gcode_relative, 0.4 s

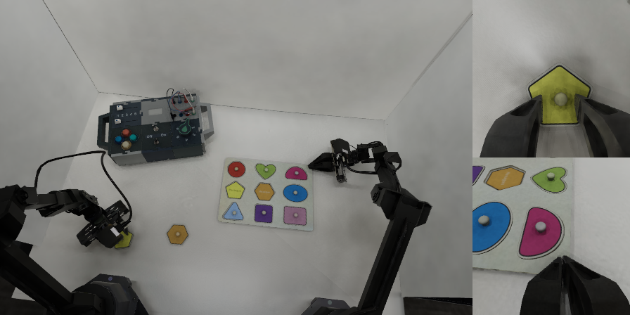R 501 -272 16, -8 85 -52, 100 8 -1, 0. L 204 337 18, -23 -27 -94, -76 65 0, 30. Camera 61 -32 934, 44 3 -90, 9 -100 1

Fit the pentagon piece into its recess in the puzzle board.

T2 G91 G1 X2.1 Y-3.5 Z-0.8 A-0.3 B-0.3 C0.0 S32.1
